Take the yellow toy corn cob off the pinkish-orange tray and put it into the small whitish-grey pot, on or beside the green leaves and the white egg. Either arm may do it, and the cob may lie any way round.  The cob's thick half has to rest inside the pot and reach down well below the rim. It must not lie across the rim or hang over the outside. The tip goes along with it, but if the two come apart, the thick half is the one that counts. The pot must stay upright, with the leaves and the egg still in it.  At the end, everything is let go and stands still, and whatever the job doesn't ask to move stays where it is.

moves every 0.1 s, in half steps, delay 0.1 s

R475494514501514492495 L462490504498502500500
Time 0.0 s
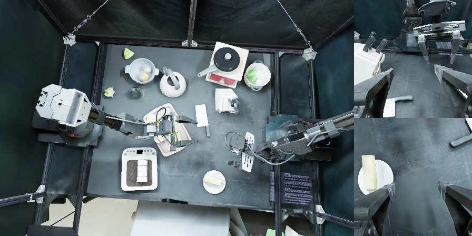C578 R553741262441581495521521595062 L526721283600505501501494400062

R452488527503528486495 L426480505496504502500
R409472546502548476500 L380454510494508500500
R384466560500562470500 L350444512492510499500
R370468567494566466500 L350448512492510501500
R368472569488564465500 L360458511492508501500
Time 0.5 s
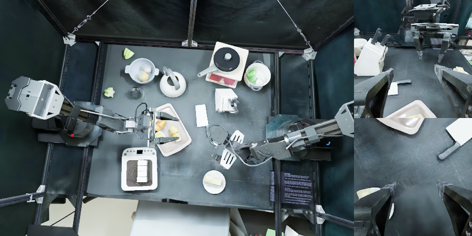C578 R536739271461591514557512582058 L500714285600508495496490401062

R368478567482560465500 L367464513492508503500
R372484566476554468500 L368466511492508503500
R384496562474544472500 L388476509494506504500
R391504555472538476500 L410484508494506504500
R419506541477526481500 L440492502496506504500
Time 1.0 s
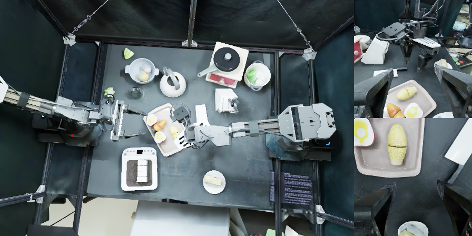C578 R510742284494600507585501552058 L473706288599508490491484402062

R440504530481516487500 L462496500
R465492516490508497500 L482502501
R481480509496504502500 L496504502
R486472507498500506500 L502504500
R489472509501500508500 L504502500
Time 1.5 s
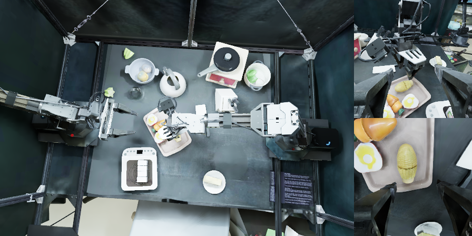C578 R504746287504600499589497546058 L468705288599508488490483402062

R490472507501500508500 L504502500
R491474509501500508500 L504502500
R491472509501500508500 L504502500
R491474509500500506500 L504502500
R491472509501500508500 L504504500
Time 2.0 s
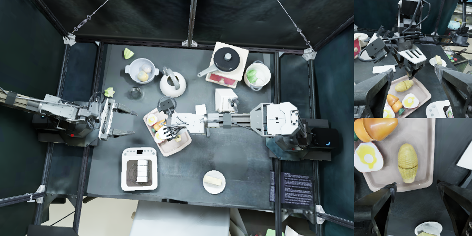C578 R504746287503600499589497546058 L468705288599508488489484402062

R491474509501500508500 L504502500
R491472509501500508500 L504504502
R493474509500500506500 L504502500
R493474509500500506500 L504502500
R493474509500500506500 L504504500
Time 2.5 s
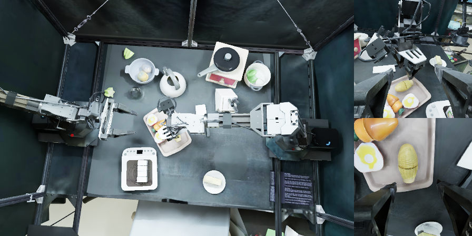C578 R504746287503600499589497546058 L468705288599508488490483402062

R491474509501500508500 L504504500
R491474509501500508500 L504502500
R490472507501500508500 L504502500
R492472507500500506500 L504502500
R492472507500500506500 L504502502
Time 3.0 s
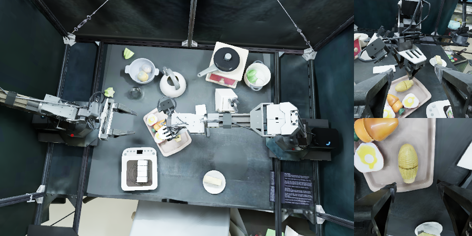C578 R504746287503600499589498546058 L468705288599508488489484402062

R493474509500500506500 L504504500
R491474509501500508500 L504502500
R491472509501500508500 L504504500
R491472509501500508500 L504504500
R481494511501500508495 L504504500
R471516512501500508495 L504504500
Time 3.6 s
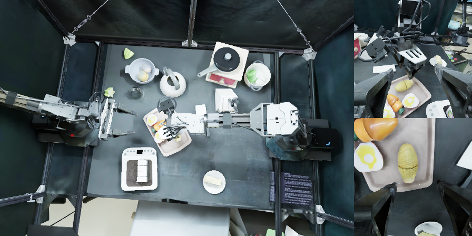C578 R503747287503600499589497546056 L468705288599508488489484402062

R471528512501498508500 L506502500
R479524511501498508500 L504502500
R483514511501500508500
R489502511500500506500
R493500510
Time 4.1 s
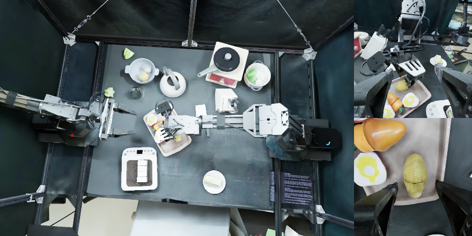C578 R501756287503600499588498547053 L468706288599509488490483402062

R495500510
R493500510 L504498500
R493498510500502506500 L504498500
R493496510500500506500 L502496500
R493496510 L502494500
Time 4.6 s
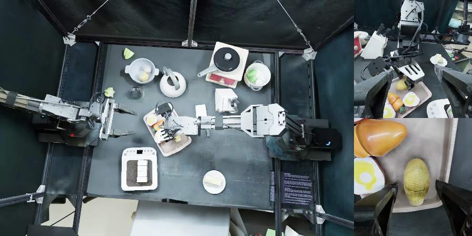C578 R501760287502600499588498547053 L468706288599510488489484402062

R493494510 L502494500
R495492510 L502494502
R495486510 L502494500
R493480510 L502494500
R493480510 L502494500
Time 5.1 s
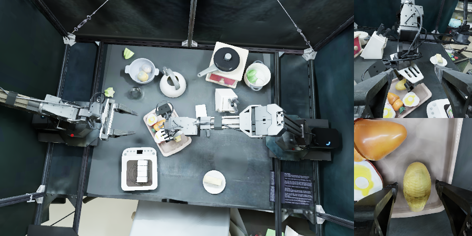C578 R501763287503600499588498547053 L468706288599510488490484402062

R493480510 L502494500
R493478512500502506500 L502494500
R493478510 L502494500
R493478510 L502494500
R493476510 L502494500
R493476510 L502496500
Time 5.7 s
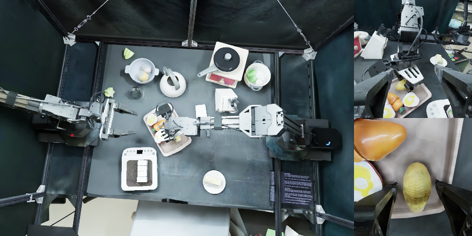C578 R501763287503600499588498547053 L469706288599510488490484402062

R493476510 L502496500
R493476510
R493476510 L502496500
R493478509 L502496500
R492478507
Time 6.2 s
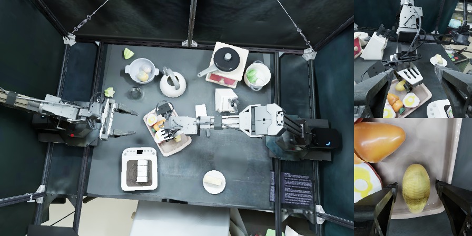C578 R501763288502600499589498546053 L469706288599509488490484402062

R492482505
R494484502
R494484502
R494484502
R494484500
R494484502
R496486502
R498492500
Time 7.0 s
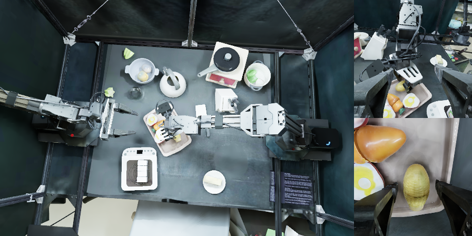C578 R500761288501600499589500546053 L469706288599509488490484402062

R498496500
hold
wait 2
R500498500500500500493
R500498500500500500493
R500498500500500500486
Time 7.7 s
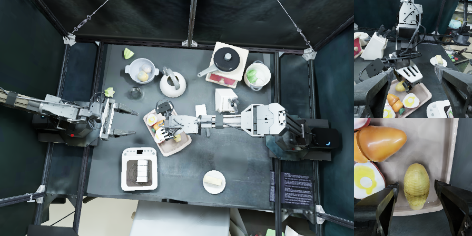C578 R500760288500600499589500546047 L469706288599509488490484402062

R500498500500500500486
R500498500500500500486
R500498500500500500486
R500498500500500500486
R498498500500500500486
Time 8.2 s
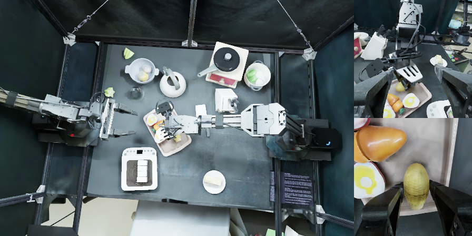C578 R500760288500600499589500546034 L469706288599509488490484402062

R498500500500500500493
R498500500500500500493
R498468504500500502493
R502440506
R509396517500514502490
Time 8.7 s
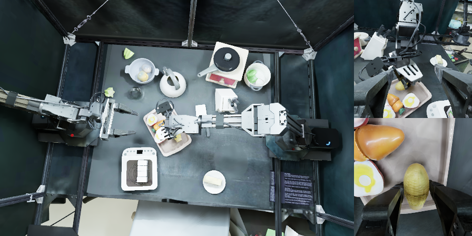C578 R501756289501600499589499546033 L469706288599509488490484402062

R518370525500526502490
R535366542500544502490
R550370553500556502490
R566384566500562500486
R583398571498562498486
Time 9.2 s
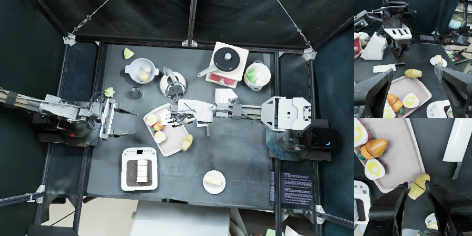C578 R509727299499600500599501514018 L469706288599509488490484402062

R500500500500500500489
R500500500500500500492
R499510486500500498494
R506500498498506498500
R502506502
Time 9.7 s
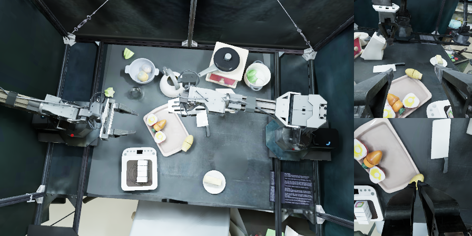C578 R513721302497600500600503506000 L469706288599509488490484402062

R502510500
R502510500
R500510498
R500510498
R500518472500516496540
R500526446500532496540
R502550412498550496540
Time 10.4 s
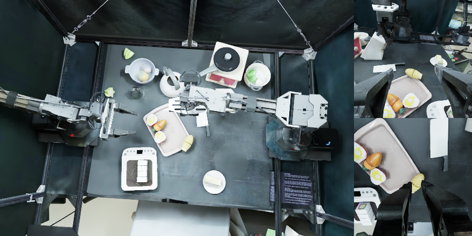C578 R513722300498600500600502494031 L469706288599509488490484402062

R502572384498560496525
R503588394498558496513
R505594416498554494500
R505586448498534494500
R506580466500516494500
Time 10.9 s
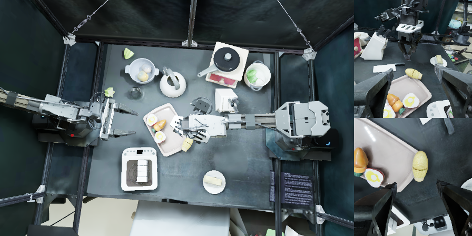C578 R514735281498600499588501452056 L469706288599509488490484402062

R507558480500506494500
R505540484499500492500
R505530488499500492500
R505528492499500492500
R503524492
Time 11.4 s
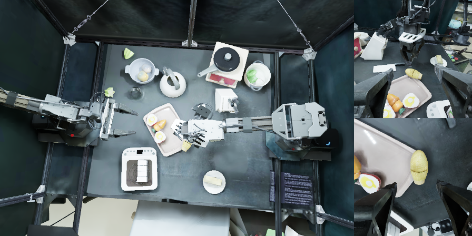C578 R514740280498600499586501450056 L469706288599509488490484402062

R503524490
R503524492
R503522492
R503524492
R503522490
R503522490
R503516492
R503514492
R501514492
R503514492
R503514492
R502514494
R502514494
R502514494
R504514494
R502514494
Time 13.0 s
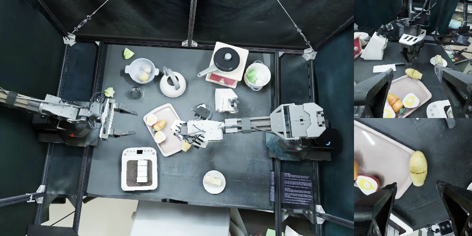C578 R514741280500600499586499450056 L469706288599509488490484402062

R502510494
R502508496
R502510494
R502510496
R502510494
R502508496
R502508496
R502506496
R500506494
R502508496
R502508496
R501534490
R503558488500496498500
R507568486
R507548488
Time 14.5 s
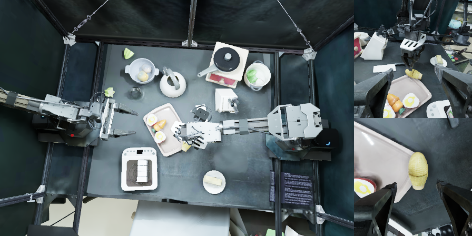C578 R514748279500600499587499450056 L469706288599509488490484402062

R508542493
R508542495
R508544495
R508540497
R506534496
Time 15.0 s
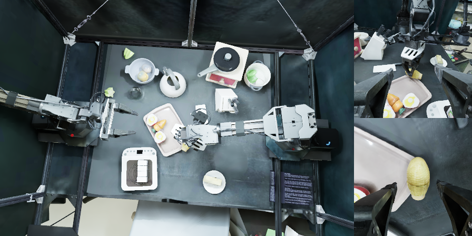C578 R514754278500600499587500451056 L469706288599509488490484402062

R508530497
R508530497
R508530495
R508530497
R508522497
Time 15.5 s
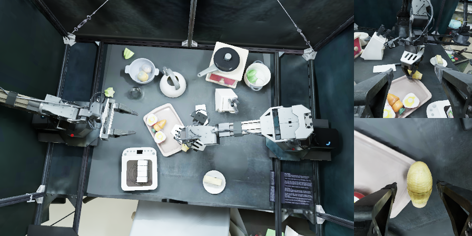C578 R514758278500600499587500451056 L469706288599509488490484402062

R508516497
R508514497
R510514497
R508514497
R508512497
R508512495
R508512497
R508510497
R508512497
R508512495
R508512497
R506508496
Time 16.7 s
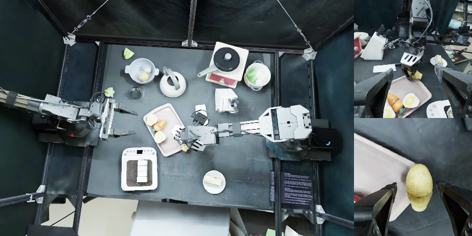C578 R515759278501600499587499451056 L469706288599509488490484402062

R506508498
R506508498
R504508498
R506508498
R504506498
R504506498
R502504500
R502504500
R504504500
R502504500
R502504500
R502504498
R502504500
R502504500
R502504498
R502504500
R502504498500498500492
R502504500500498500492
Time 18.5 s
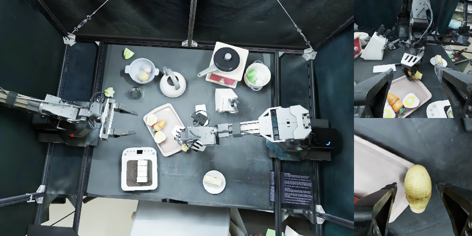C578 R515760278501600499587499451054 L469706288599509488490484402062

R502502500500498500484
R502504498500498500484
R502502500500500500484
R502502500500500500484
R502502500500500498484
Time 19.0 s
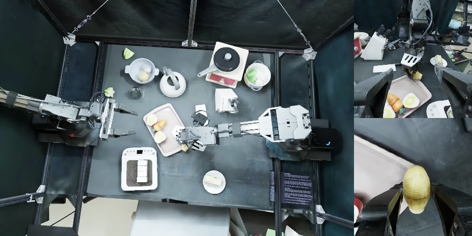C578 R515760278501600499587499451034 L469706288599509488490484402062

R502502500500500498484
R502502500500500500492
R502502498500500500492
R504476502500500498492
R502448502
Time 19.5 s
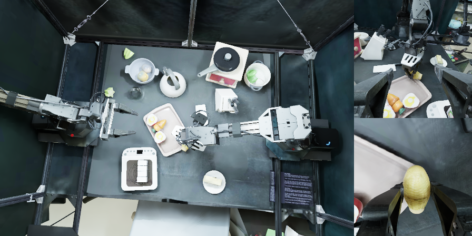C578 R515760278502600499587498451033 L469706288599509488490484402062

R505400512500502502490
R503362522500506506490
R513350541500516506490
R522354557500526504490
R533364572500532504490
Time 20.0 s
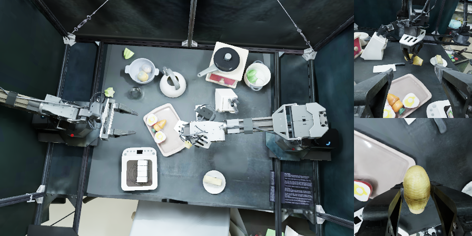C578 R519736282503600499584497446033 L469706288599509488490484402062

R541374575500532504490
R552386585500532504490
R562396590500532504490
R573410597500534504490
R583422599500534502490
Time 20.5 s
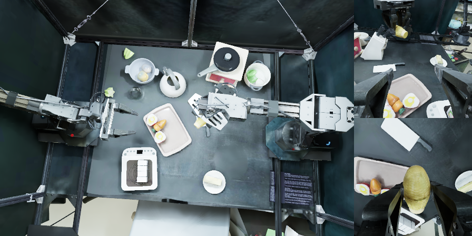C578 R531713300501600499570498428033 L469706288599509488490484402062

R591442598500532502490
R596456594498532500490
R602474594498532500490
R608484595500532500490
R612498593500530500490
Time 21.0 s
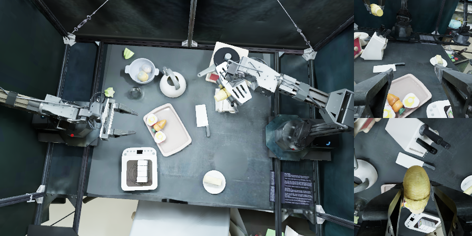C578 R552704321500600499550499413033 L469706288599509488490484402062

R614508589500530500490
R612524585500532500490
R610532581500532500490
R609546575498532498490
R609558571498532500490
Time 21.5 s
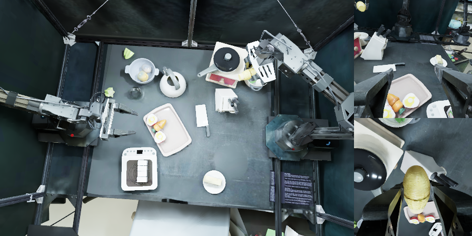C578 R577709340500600499529499404033 L469706288599509488490484402062

R602574565498530500490
R596584560500528500490
R575590547500516500490
R559596538498508498490
R540584525
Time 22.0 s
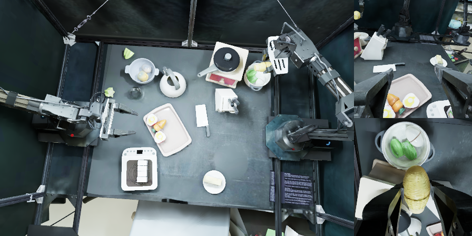C578 R595725352499600500513500401033 L469706288599509488490484402062

R525570518
R515544509
R508522505
R506512502
R506510502
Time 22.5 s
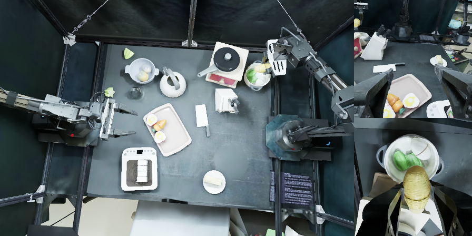C578 R598733354499600500512500401033 L469706288599509488490484402062

R506510502
R506510502
R506508502
R506508502
R506508502
R506508502
R506508502
R506506500
R504504500
hold
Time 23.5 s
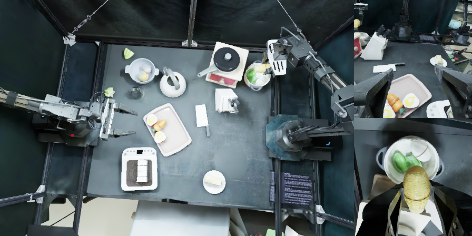C578 R598734354500600499512499401033 L469706288599509488490484402062

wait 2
R495530510504506500490
R489556521510512501490
R487550519510510501490
R489554513508510501490
R488558505508508499490
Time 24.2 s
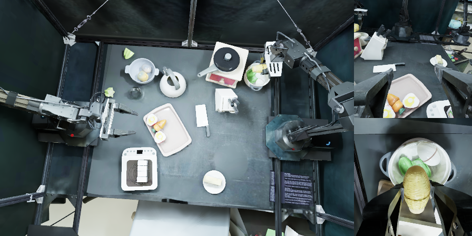C578 R598743357499600504505504400033 L469706288599509488490484402062

R490556505508508499490
R492536501506504500490
R492530499
R494528498
R494530498
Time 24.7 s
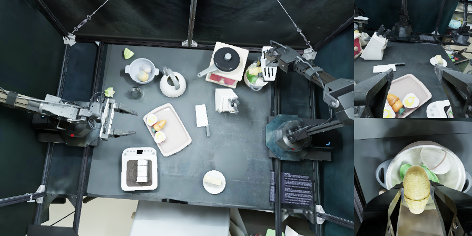C578 R597752358500600508501508400033 L469706288599509488490484402062

R494524498
R494520496
R494518496
R494516496
R494516496
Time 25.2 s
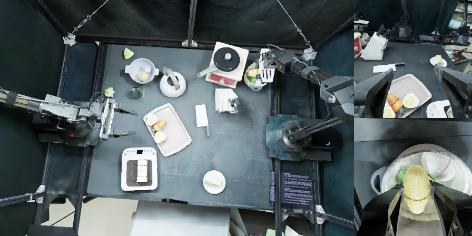C578 R597757358500600508501508400033 L469706288599509488490484402062

R494516496
R494508498
R494504496
R494500496
R494500496
